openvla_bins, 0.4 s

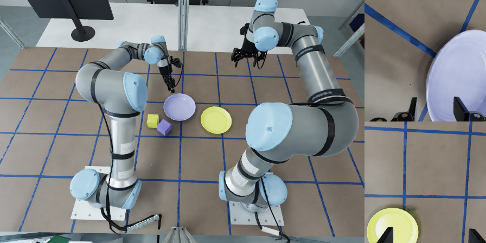R 314 -279 932, 5 48 87, 100 -1 -6, 88. L -67 -195 1146, 21 78 59, 44 46 -77, 46. Camera 996, 2 -47 -88

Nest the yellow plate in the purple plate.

128 128 128 128 128 128 255 128 125 122 129 128 128 255
